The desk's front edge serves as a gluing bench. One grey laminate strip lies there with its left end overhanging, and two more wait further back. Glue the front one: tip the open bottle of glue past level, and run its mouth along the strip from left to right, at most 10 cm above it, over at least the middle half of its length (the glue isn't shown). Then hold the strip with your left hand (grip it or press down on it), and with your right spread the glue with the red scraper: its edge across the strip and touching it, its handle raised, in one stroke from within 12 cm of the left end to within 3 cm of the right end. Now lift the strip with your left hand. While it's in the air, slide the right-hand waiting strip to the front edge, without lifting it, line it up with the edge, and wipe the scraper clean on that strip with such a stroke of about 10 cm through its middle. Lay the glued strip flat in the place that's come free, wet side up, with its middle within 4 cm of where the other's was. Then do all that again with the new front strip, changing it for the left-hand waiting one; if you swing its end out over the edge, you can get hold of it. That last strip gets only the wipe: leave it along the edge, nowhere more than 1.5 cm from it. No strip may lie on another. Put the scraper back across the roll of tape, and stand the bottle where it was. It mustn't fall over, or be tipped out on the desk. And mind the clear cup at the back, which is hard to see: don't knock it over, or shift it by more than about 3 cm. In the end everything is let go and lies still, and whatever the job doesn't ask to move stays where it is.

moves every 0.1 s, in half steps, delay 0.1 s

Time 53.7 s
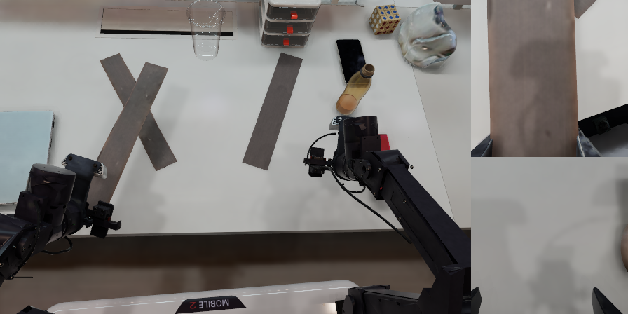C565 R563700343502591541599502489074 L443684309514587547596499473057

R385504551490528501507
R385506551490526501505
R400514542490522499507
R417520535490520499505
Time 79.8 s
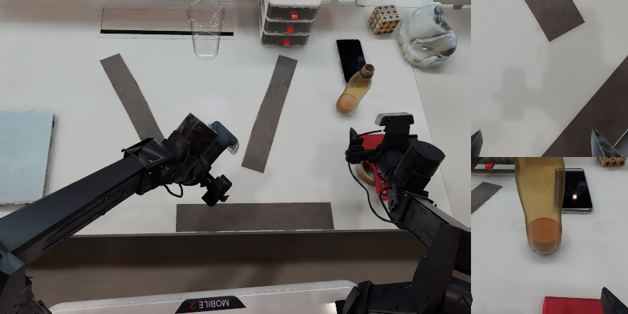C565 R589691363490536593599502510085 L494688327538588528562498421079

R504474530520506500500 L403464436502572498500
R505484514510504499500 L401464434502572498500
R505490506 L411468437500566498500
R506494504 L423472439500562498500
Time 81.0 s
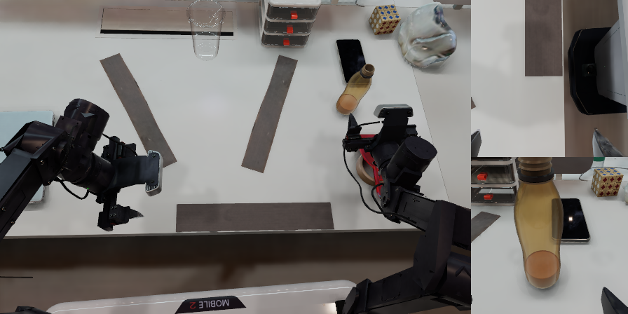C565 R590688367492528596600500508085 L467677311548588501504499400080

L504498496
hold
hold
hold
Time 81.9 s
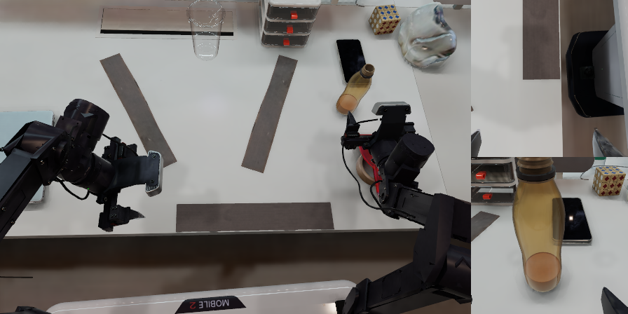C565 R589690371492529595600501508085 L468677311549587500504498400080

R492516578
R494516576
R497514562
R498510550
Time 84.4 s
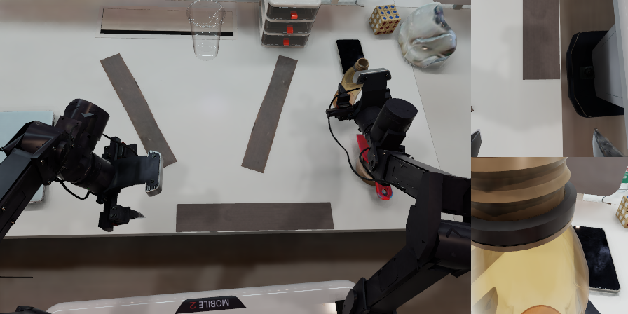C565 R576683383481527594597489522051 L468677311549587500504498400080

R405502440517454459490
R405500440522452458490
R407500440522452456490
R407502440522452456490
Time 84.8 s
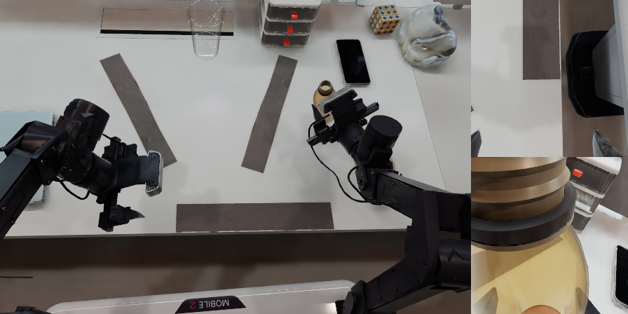C565 R561686372462527588583467546051 L468677311549587500504498400080

R405504440520452457490
R405510438518452457490
R407512436518450457490
R407514434518450457490
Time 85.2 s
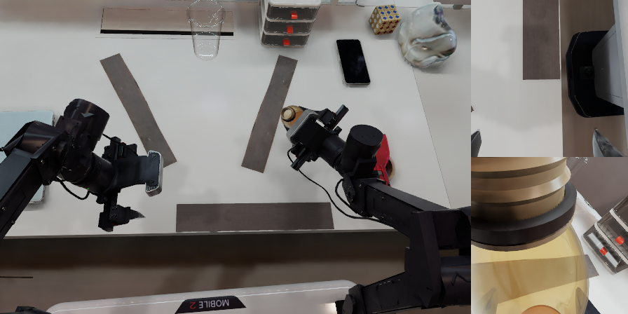C565 R541687360441531574549441564051 L468677311549587500504498400080

R407516434518452457490
R407518432516452457490
R411518435516452457490
R413516439518454457490
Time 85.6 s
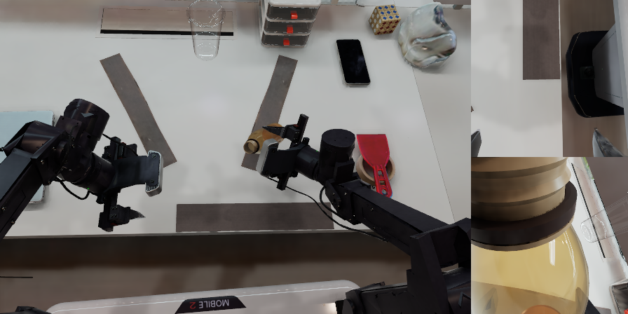C565 R522690347428542555509427567051 L468677311549587500504498400080

R415518439518454457490
R415518439518454455490
R424518446515460459490
R434520450513464463490
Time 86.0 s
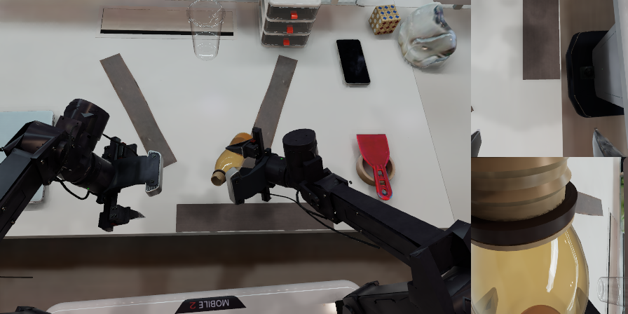C565 R505692335426555538471423556051 L468677311549587500504498400080

R457518466508476473490
R474512478507484483490
R491506493505494490490
R498502500
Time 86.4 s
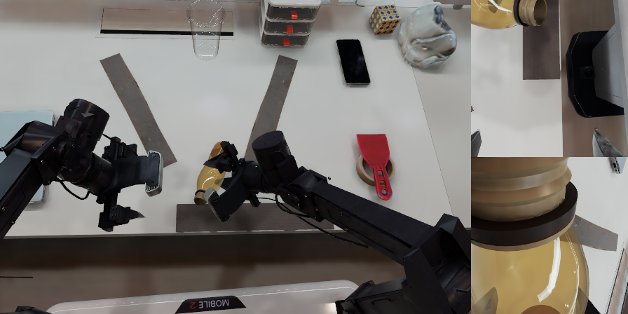C565 R499694330428563530454425548051 L468677311549587500504498400080

hold
hold
hold
R502502502506502497490
R504502502510502495490
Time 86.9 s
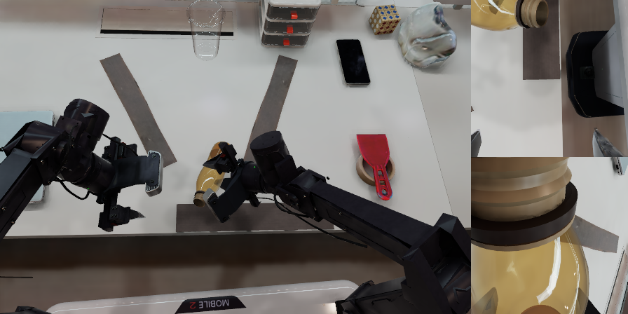C565 R499694331429563531454425547051 L468677311549587500504498400080

R508502503527500490490
R510500503539500485490
R511498507554500482490
R515496511562500481490
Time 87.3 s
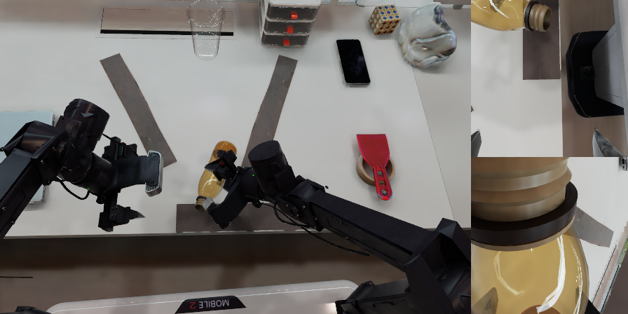C565 R501696330435562543446422531051 L468677311549587500504498400080

R521494514562500479490
R523490514562502481490
R545488512547502488490
R565488511533502493490
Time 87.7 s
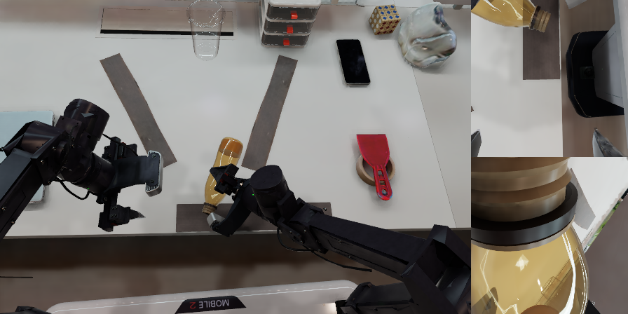C565 R506697331441552561436423503051 L468677311549587500504498400080

R583486511518500497490
R590490507508498501490
R594494502
R595500498
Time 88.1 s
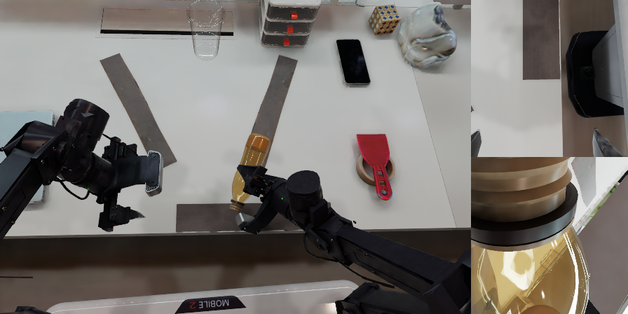C565 R524694333442547566436423499051 L468677311549587500504498400080

R593504496
R593504496
R591504495 L504512498
R591504493500494500490 L510522499502500500500
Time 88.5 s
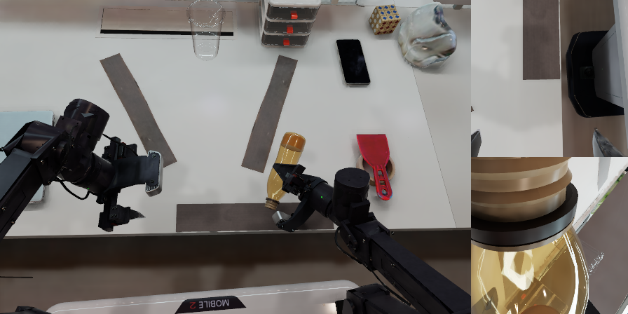C565 R540694334443547567436423500051 L468677311549587500504498400080

R585502493496494502490 L526548500506498500500
R579500492494492503490 L540568503510498501500
R555492492477492510490 L552592506514498501505
R535492489463492515490 L559606511518496501505
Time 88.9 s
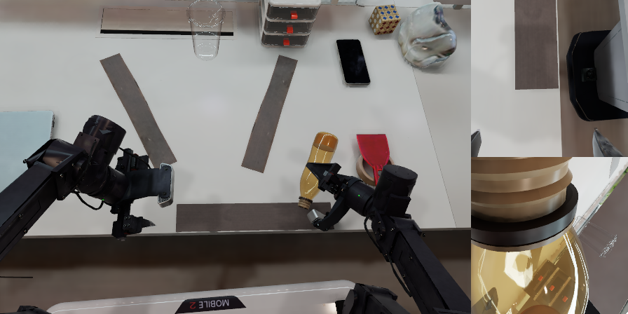C565 R560694335442550565438422505051 L474690309549587502502501400082

R517488485448494522490 L557602513516496501500
R510490481440496527490 L553586516516494499500
R505488484439500531490 L537556517514494499500
R505486488443504533490 L525536514510494499500
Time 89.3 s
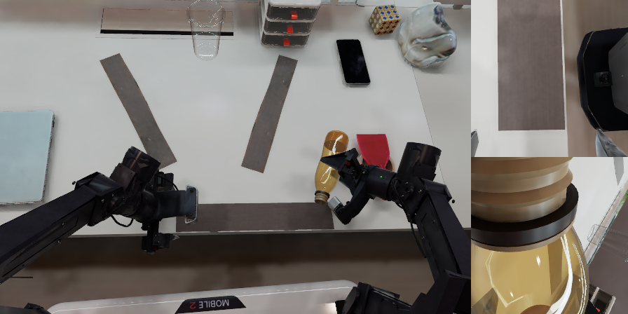C565 R564691335436559549446420526051 L483706309548587507502506400084

R508482503453512538490 L511514513508496501500
R509478515460520543490 L503506508
R510476531470532548490 L500502506
R511472541476542550490 L498502506
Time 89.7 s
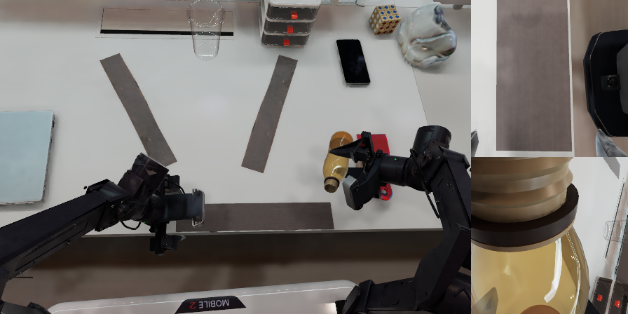C565 R567688338428558539466422552051 L485709310549587510503509400084

R514470553480548551490 L498502506
R515472557482548551490
R517470558484548551490
R519466558484548551490
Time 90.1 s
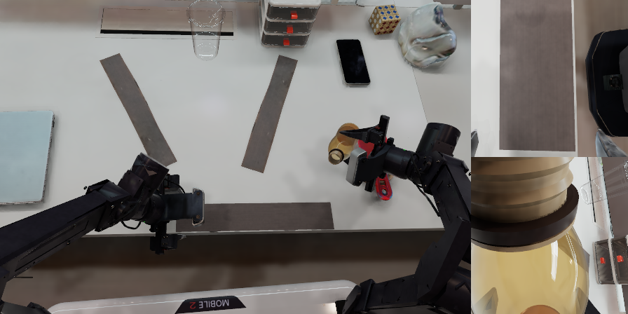C565 R571685349430543558509426566051 L485709310548587511504511401084

R519464560486548551490
R521468560486548551490
R525472562484550549490
R527474562484550547490
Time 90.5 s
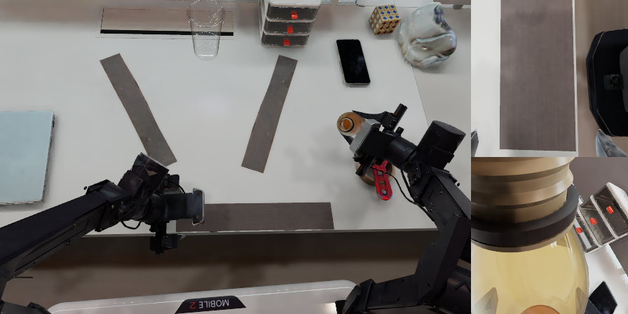C565 R576680360441530575549440563051 L485709310548587511504511401084

R527476562484552547490
R527478560484552547490
R529478561484552547490
R531476561484552545490
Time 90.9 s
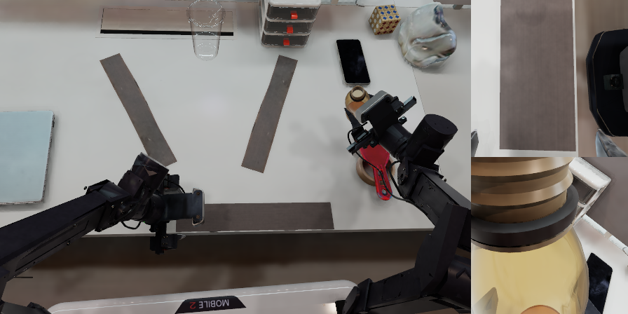C565 R580678372459526588580463548051 L485709310548587511504511401084

R531474561486552543490
R531478559486550543490
R530494553489544539490
R526510546489540535490
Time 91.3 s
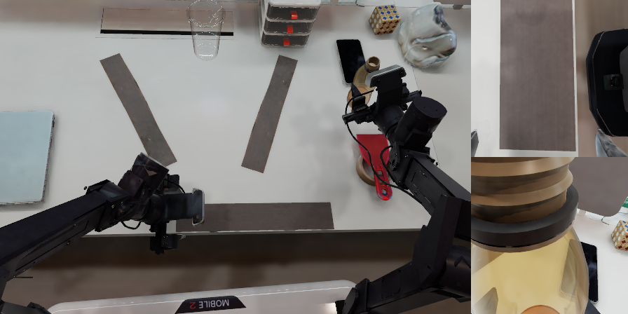C565 R584674381478526594595484526051 L485709310548587511504511401084

R521534536492530525490
R518546530497522518490
R514560521499512508490
R509564517504506504490
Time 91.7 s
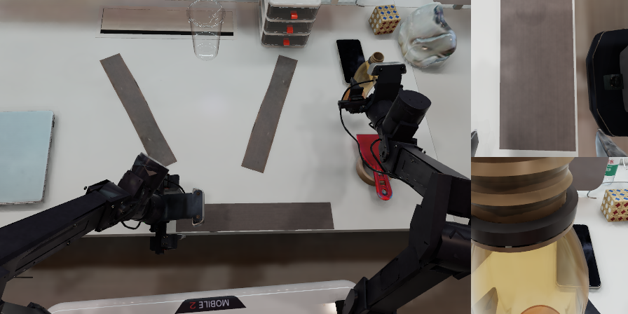C565 R587683388491531595599499510051 L485709310548587511504511401084

R505554510506502500490
R505542506506502500490
R504516504506502500490
R504504502506502500490
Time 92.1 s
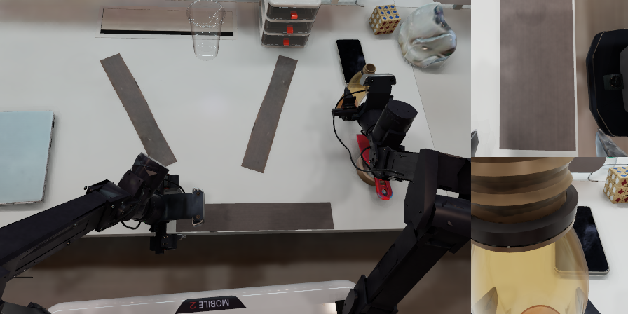C565 R588694389491530595600500509051 L485709310548587511504511401084

hold
hold
hold
hold
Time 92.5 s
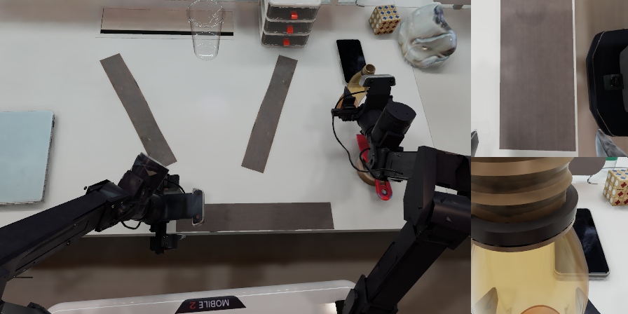C565 R588694390491529595600500509051 L485709310548587511504511401084

hold
hold
hold
L502506500
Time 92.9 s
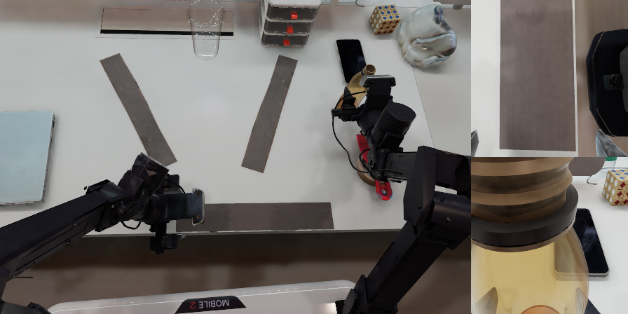C565 R588694389492529595600501509051 L485709310548587511504511401084

L502512500
L502510500
L502510500
L502512500
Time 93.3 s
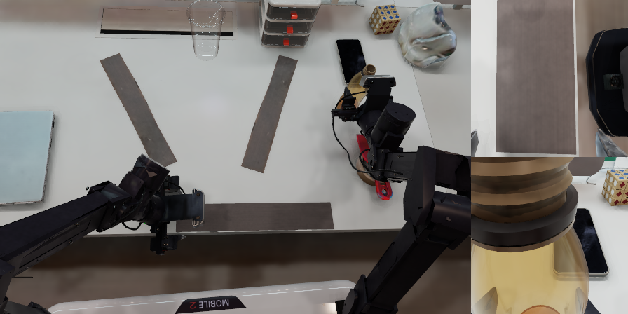C565 R588694389492529595600501508051 L485711311548587511504511401084

L502510498
L502510500
L502512500
L502510500
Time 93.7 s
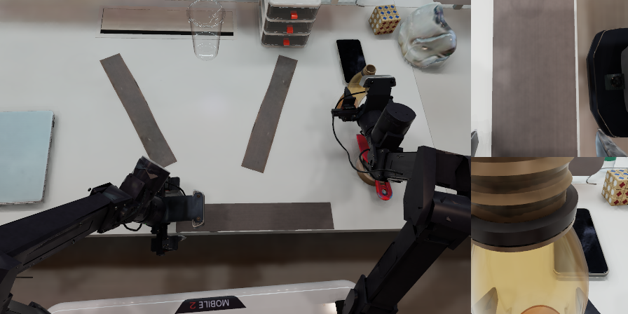C565 R588694389492529595600501508051 L485713310548587511504511401084

L502508500
L502508500
L502510500
L500500500
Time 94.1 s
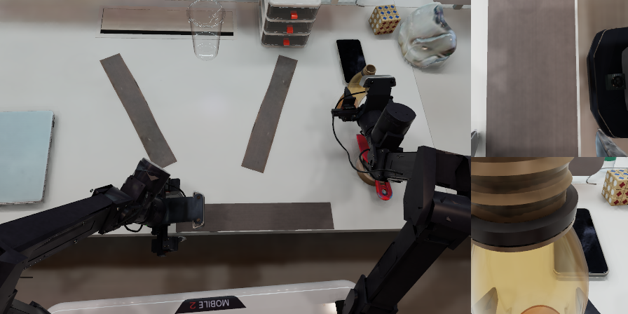C565 R588694389492529595600501508051 L485715311548587512504511401084

L500500500
hold
hold
L498500494500500500467
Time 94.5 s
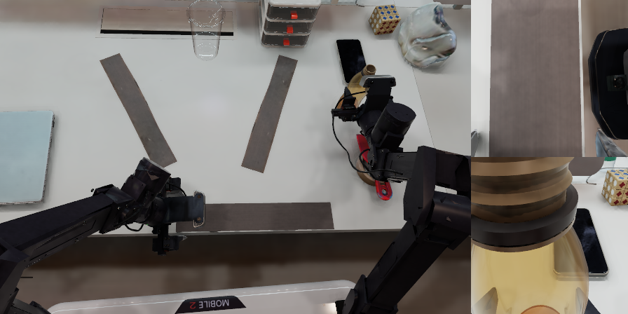C565 R588694389492529595600501508051 L486715311548587512504511401084

L499500492500500500467
L499502492500500500478
L498502498500498502488
L496502498500498502488
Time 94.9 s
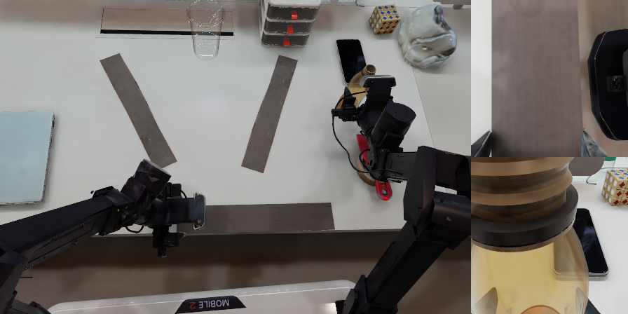C565 R588694389492529595600501508051 L486714310549586512503512401064

L496502500498498502488
L496502500
L496502498
L498502498
L496502498
L496502498
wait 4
R500500500500500500536 L501500492500496502490
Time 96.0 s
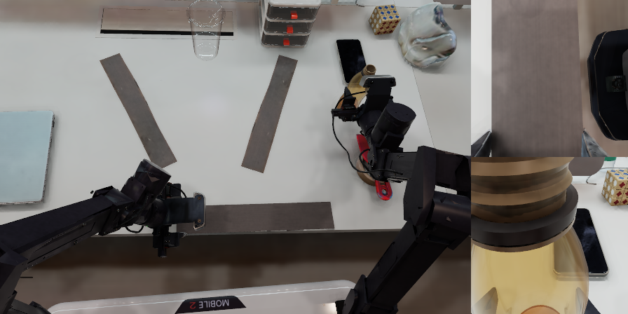C565 R588694389492529595600500508051 L486714310549587512504511401064

R500500500500500500536 L503496486500490500490
R498500500500500500528 L508496471500478500490
R498502500498500500508 L515496459500468498490
R501498486 L522496448500458496490
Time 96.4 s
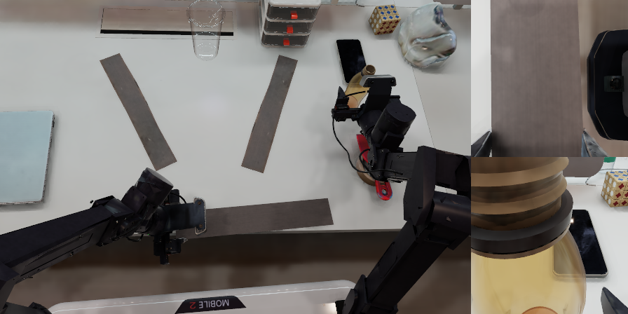C565 R588694389492528596600500508085 L486714305545588517515512402064

R502496472 L525496444500450496490
R505488438496500500500 L525494446500452494490
R509482412494498500500 L524494452498454494490
R515486391486498499495 L521494470498466494490
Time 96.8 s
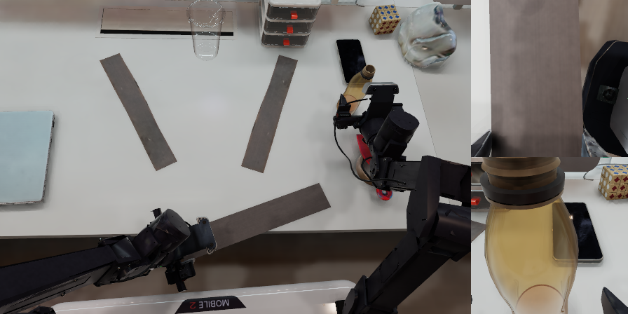C565 R589693381493530595600501507085 L488715295538588529538514408064

R518498381478500500500 L518494481501476492490
R523514369466500499491 L513494493500488494514
R525526364458500499493 L512492499500496494514
R526532358454500500489 L512498501495500490511
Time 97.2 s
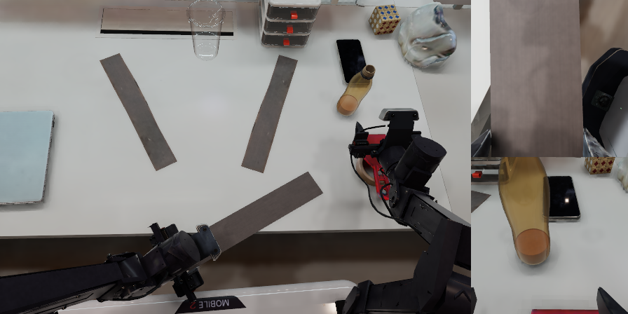C565 R595690356496545589600500504076 L489715291533589533550513415075

R524536355452500502493 L516500503491500487500
R519536369456500502490 L518502501489500483500
R512534381460498503493 L520504502489500483500
R505522416470496504495 L522498502493500485500
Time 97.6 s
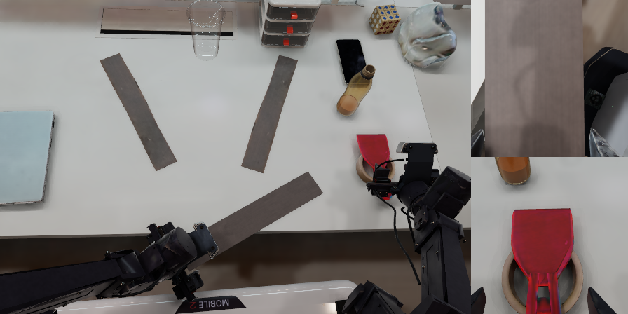C565 R602695331500566575600499501063 L489717290536589528552506415076

R498512446480494504500 L520492502497502488500
R492506475492494503500 L518490505501502490473
R489502489498496504500 L518490503503504492473
R490500497 L520490504503504492483
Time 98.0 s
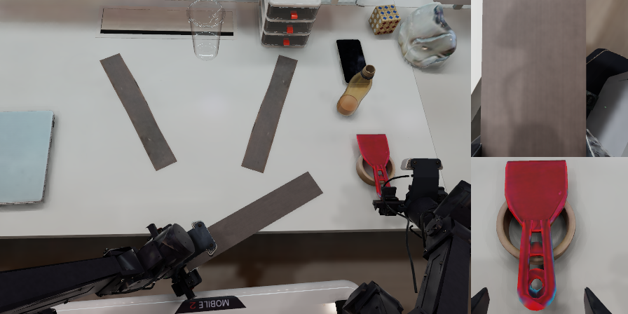C565 R603695325500572570600499502062 L489718290537589526553503415064

R490502497500496506500 L518490505503502492486
R490504497498496506500 L516490505503502492486
R490504499498498506500 L512492503502502494486
R494500500 L508496503
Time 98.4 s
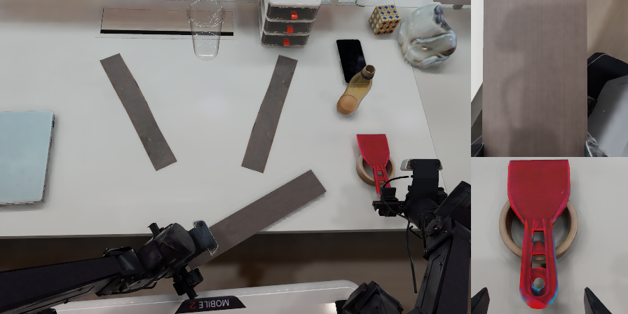C565 R602696324498572569600501502062 L490717291539588526553502415064

L504498502
hold
hold
hold
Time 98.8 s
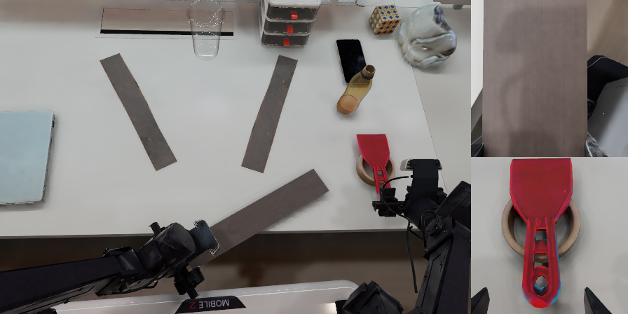C565 R602696325497572569600501503062 L491716291540588527552502415064

hold
R500510506
R499522510500498500500 L500500500498500502490
R501540518 L500504500
R502552524 L498508498498500506490
R504550522 L496510498498500506490
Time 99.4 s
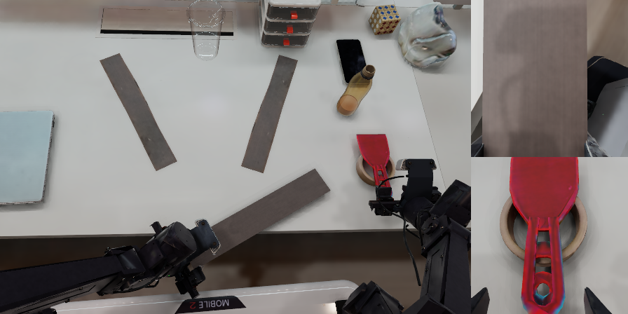C565 R601701327495573569600503504062 L491716291540588526552502415064

R507540519502502496500 L496508500498500506490
R507526513 L496506500498500506490
R507518507 L496504498
R506510502 L496504498
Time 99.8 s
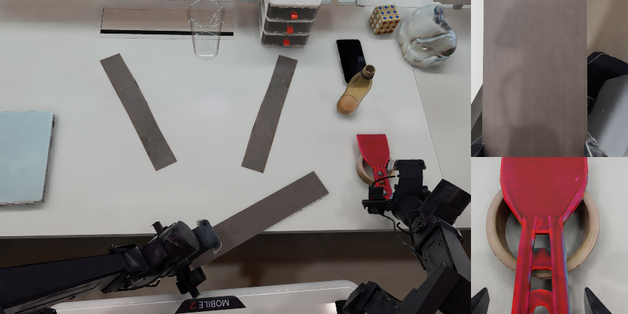C565 R601708330495572569600502505062 L491717291538589525552502414064

R504506498 L494504500
R504504498500502498460 L496504500
R504504498498502498460 L496504498
R502504498498502498471 L496502498
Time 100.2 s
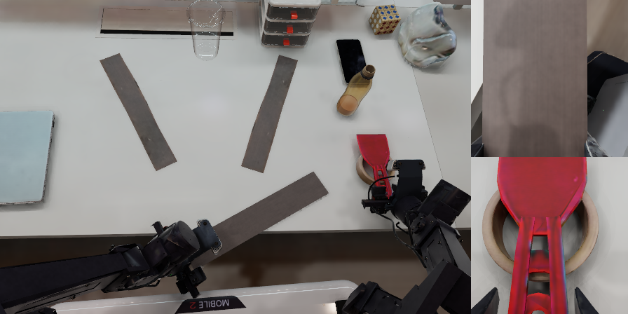C565 R601708330495572570600502505036 L491717291538589525552502414064

R502504498498502498485 L496502498
R504504498498502498485 L496502498
R502504498498502498485 L496502498
R502504498 L496502498
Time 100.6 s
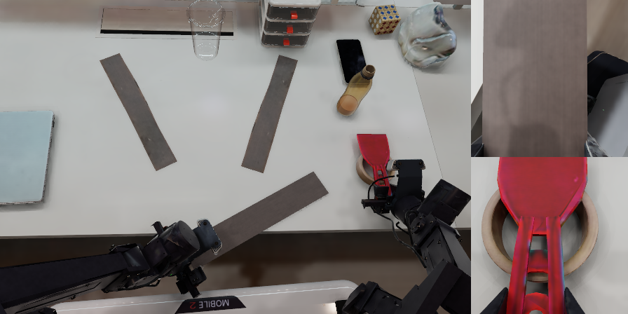C565 R601708330496572570600501505036 L491717291538589525552502414064

R502504496 L496502498
R502488494 L496502498
R503474490 L496502498
R491450487498492498490
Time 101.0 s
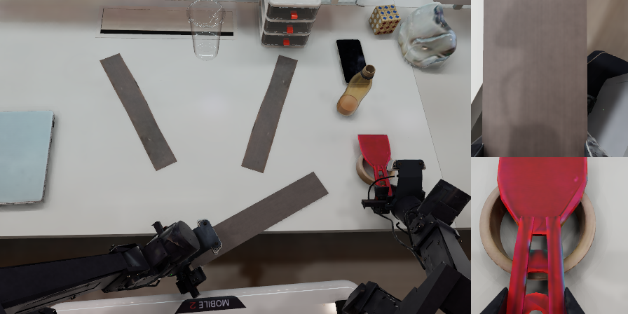C565 R602707329497573568600501503036 L491717291538589525552502414064

R481430488500484496490
R457438486497468492490
R435454485493454489490
R419470483489442487490
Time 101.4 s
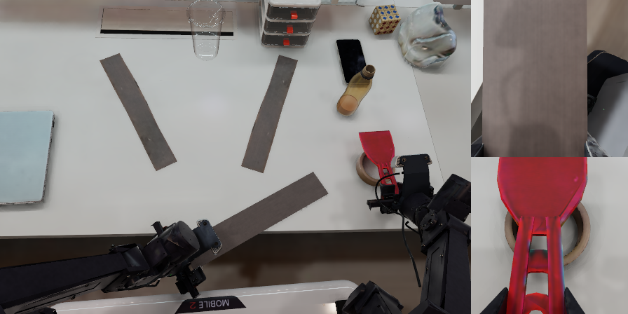C565 R597697326493576565598494517036 L491717291537589525552502414064

R413476485491436483490
R411478485492434481490
R415478485490434479490
R419478483490436479490
